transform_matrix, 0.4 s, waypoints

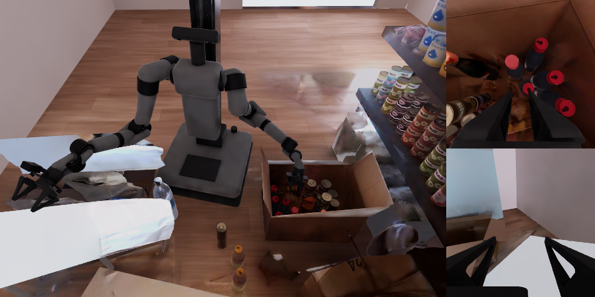R 688 -400 598, 96 -24 -11, -24 -97 0, 89. L 196 500 234, 59 -2 -80, -4 -100 0, 29. Base. Camera 980 325 1347, -66 -15 -74, -23 97 0
right matrix: 0.104 -0.245 0.964 0.688 -0.025 -0.970 -0.244 -0.400 0.994 0.001 -0.107 0.598; gripper: 0.089
left matrix: 0.803 -0.038 0.594 0.196 -0.032 -0.999 -0.020 0.500 0.595 -0.003 -0.804 0.234; gripper: 0.029
base: 0.000 0.000 0.000

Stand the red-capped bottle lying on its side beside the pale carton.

right matrix: 0.105 -0.245 0.964 0.688 -0.026 -0.969 -0.244 -0.400 0.994 0.001 -0.108 0.598
left matrix: 0.792 -0.165 0.588 0.203 -0.139 -0.986 -0.089 0.481 0.595 -0.011 -0.804 0.234; gripper: 0.055
base: 0.000 0.000 0.001
